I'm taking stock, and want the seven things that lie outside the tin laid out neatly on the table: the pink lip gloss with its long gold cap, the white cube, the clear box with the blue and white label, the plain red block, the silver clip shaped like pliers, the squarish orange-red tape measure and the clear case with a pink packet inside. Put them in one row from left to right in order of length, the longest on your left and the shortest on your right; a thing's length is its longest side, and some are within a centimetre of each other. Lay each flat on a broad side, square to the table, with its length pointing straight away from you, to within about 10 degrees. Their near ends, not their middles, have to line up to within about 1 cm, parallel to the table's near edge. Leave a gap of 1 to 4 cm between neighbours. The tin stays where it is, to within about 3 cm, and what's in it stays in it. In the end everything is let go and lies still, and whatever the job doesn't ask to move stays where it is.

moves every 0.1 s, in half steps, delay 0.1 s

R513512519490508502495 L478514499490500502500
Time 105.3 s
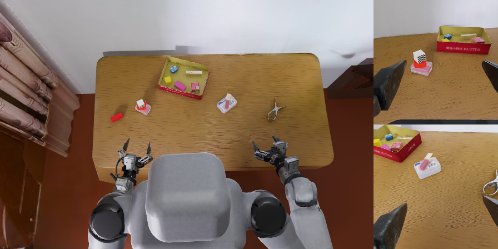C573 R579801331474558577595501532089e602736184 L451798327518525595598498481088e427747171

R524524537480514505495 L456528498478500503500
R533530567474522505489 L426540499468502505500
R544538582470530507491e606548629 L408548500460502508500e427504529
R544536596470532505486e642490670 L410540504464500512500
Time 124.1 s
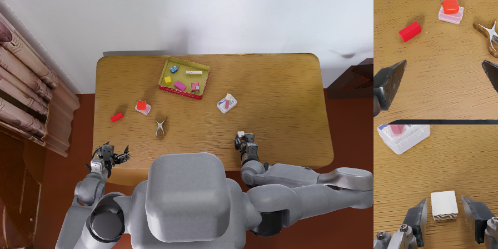C573 R565840349499571570600500501043e635738271 L425815327516564575598497481088e402746182

R442426603480516507506
R435436613482516507509e449566576
R439442617486518503506e434572585
R450458598488518503500
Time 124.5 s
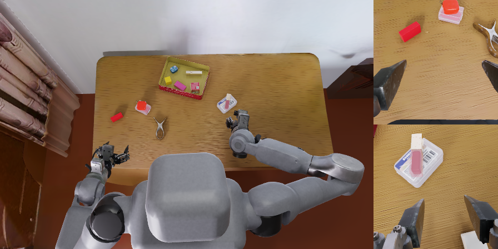C573 R556829365506582557599501488051e629744283 L425815327516564575598497481088e402746182

R458468584490514502500
R477490559490510502500
R486504545492508502500
R499508522496504500500
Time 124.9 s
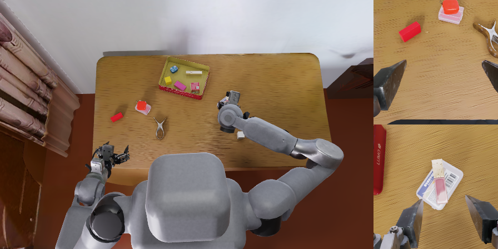C573 R549825379509587549598501479053e619752296 L425815327516564575598497481088e402746182

R498502510
hold
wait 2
R503522514500498500500
R505544526500494498500
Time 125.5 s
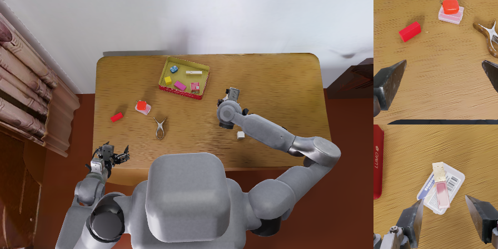C573 R549826382509587548598501479053e617753298 L425815327516564575598497481088e402746182

R509554524
R507554518498496500500
R505544516
R508536510
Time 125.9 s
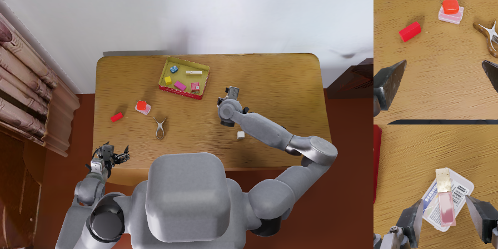C573 R550835387508587549598501482053e615755298 L425815327516564575598497481088e402746182

R502526508
R502522506
R502518504
R502516502
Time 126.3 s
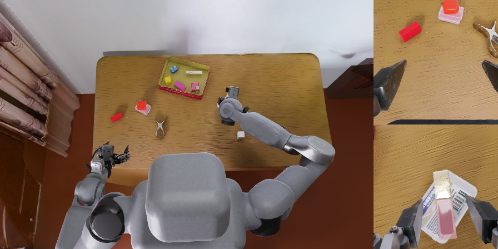C573 R550839390508587549598501482053e614756299 L425815327516564575598497481088e402746182

R500512498500500498460
R498506496500500498460
R498504496498500500460
R498502498498500500475
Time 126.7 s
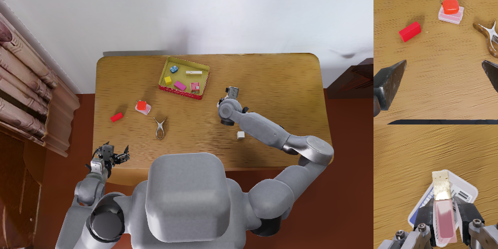C573 R551841390508587549598500482022e614756299 L425815327516564575598497481088e402746182

R498504498500500500481
R498504498500500500481
R500504496500500500481
R500502496
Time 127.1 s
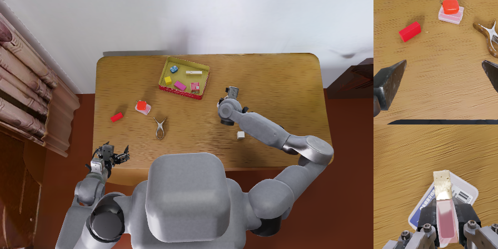C573 R550841390508587549598500482020e614756299 L425815327516564575598497481088e402746182

R500502496
R498504496
R498504496
R498502496
R500502496
R500504496
R498504496
R498502496
R500502496
R500504496
R498504496
R498502496
R500502496
R500504496
R498504496
R498502496
R500502496
R500502496
R498504496
R498504496
R500502496
R500502496
R498502496
R500502498
hold
R498480498
R498458496
R465446478500494502490
R434448455500490502490
R403476430500486502490
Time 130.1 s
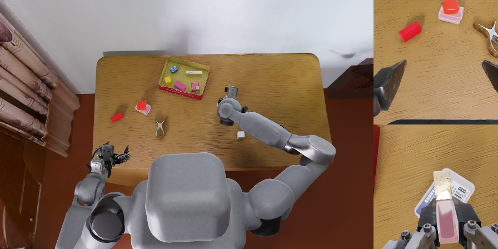C573 R547834386508587548599500484020e614756299 L425815327516564575598497481088e402746182

R390500421500486502490
R386516409498484502490
R388518411498484502490
R390520411500484502490
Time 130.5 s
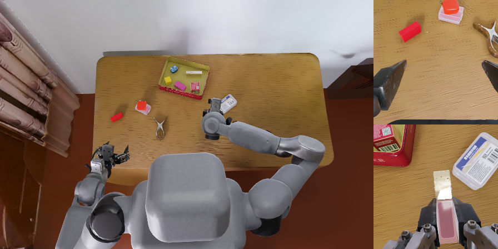C573 R527833371503587549600500493020e607762301 L425815327516564575598497481088e402746182

R390522411500486500490e436556503
R407534422498488500490e440550499
R419542435498488502490
R456548462498492500490
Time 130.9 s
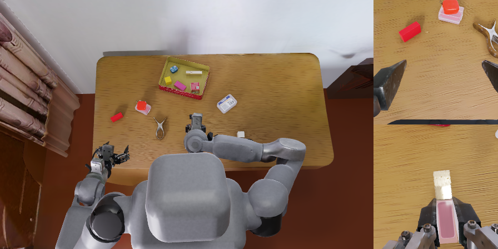C573 R507838356499586550600500502020e596771302 L425815327516564575598497481088e402746182

R477550477
R496540492
R498534494
R500524498
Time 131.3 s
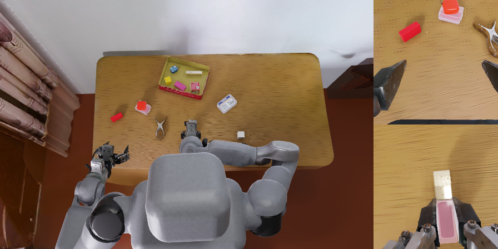C573 R503846352497587550600501504020e593774301 L425815327516564575598497481088e402746182

R500520500
R500510500
R500504500
hold
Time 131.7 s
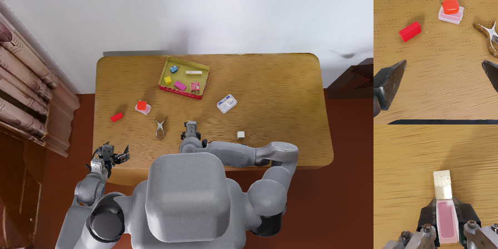C573 R503849352498587549600500504020e592775300 L425815327516564575598497481088e402746182

hold
R500500500500500500514
R500498500502498500514
R500498500502498500512
R500500498500500500505
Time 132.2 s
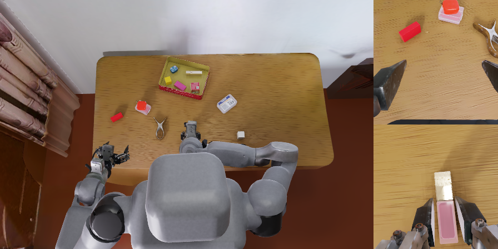C573 R503849352497587550600500505029e593775300 L425815327516564575598497481088e402747182

hold
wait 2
R504476500 L509504522496498500500
R504454500 L518508543494496500500
R534434505506496504507 L533508579496496500500
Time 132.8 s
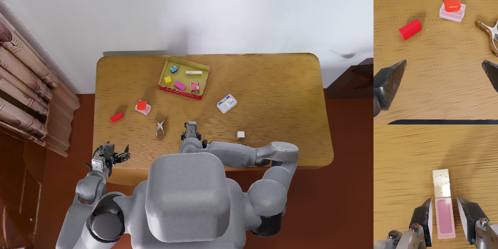C573 R503847351498587549600500505032e595774300 L425816329515566574599497483088e400750187

R566428505512492503507 L540516596492494500500e453596622
R602440502514492501518 L547516612492494498494e415568666
R610452499514490503515 L547518614492494500494
R622462497512492501522 L543522610490494504493
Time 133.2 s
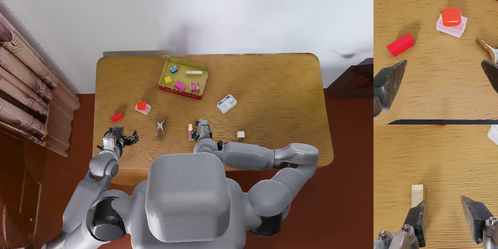C573 R517834352492583556599502510045e610764294 L432819348511570570599495490086e390766212

R624468493512492499516e610408405 L545522610490496502500e458522686
R624466495514492499522e598398396 L534518595494496502500e482516649
R626470490512494499516 L523516577496496504500
R626468492512494499521 L518522551494496502500
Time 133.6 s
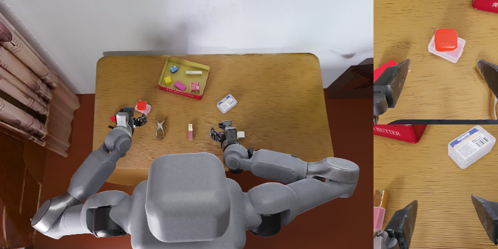C573 R540827352487576563598503517070e631744277 L440824368506575566600496494081e383770243

R626468494512494499515 L512524538e503502558
R626470494512494497509 L503516520e486482537
R622472493512494497500 L498506506
R606478493510496498500
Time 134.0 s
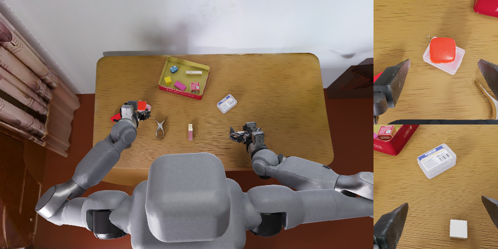C573 R562819351481569570597503523087e641718261 L442827374505576565600497496081e383771254

R590486494508498496500 Le479474519
R566490495506498498500 Le473466525
R554492496
R532496497
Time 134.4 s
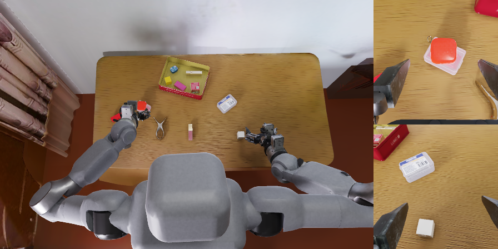C573 R577816351480565573597501526087e641703254 L442827374505576565600497496081e380767257

R514500499 Le494492508
Le494492508
hold
hold
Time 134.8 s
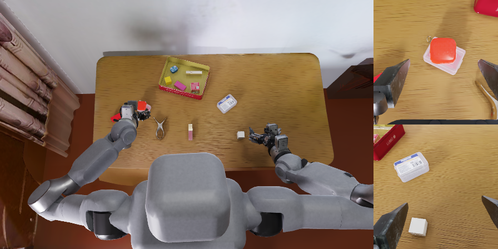C573 R580815351480565573597501526087e641700252 L442827374505576565600497496081e378765258

hold
L496500504490520504500
L490498508482542509500
L475490521484548511500e439370573
L473494519484550511500e446350584
